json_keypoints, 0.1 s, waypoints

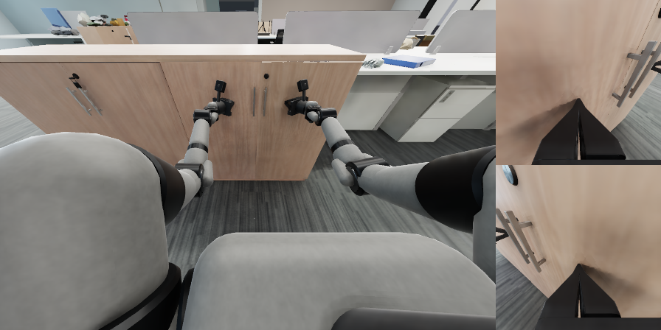R 793 -139 695, 84 52 -15, 52 -85 1, 0. L 794 139 692, 84 -52 -14, -53 -85 -1, 0. Base. Camera 63 59 984, 70 0 -72, 0 -100 0
{"right": {"points": [691.7, -201.0, 712.3, 787.7, -130.5, 694.7, 798.2, -147.5, 694.8]}, "left": {"points": [693.2, 201.7, 708.9, 788.7, 130.4, 691.9, 799.3, 147.4, 692.0]}, "base": [0.0, 0.0, 0.000]}

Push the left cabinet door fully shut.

{"right": {"points": [693.2, -200.8, 712.2, 789.2, -130.3, 694.7, 799.7, -147.4, 694.8]}, "left": {"points": [694.7, 201.6, 709.8, 790.1, 130.2, 692.6, 800.7, 147.1, 692.7]}, "base": [0.3, -0.4, 0.001]}
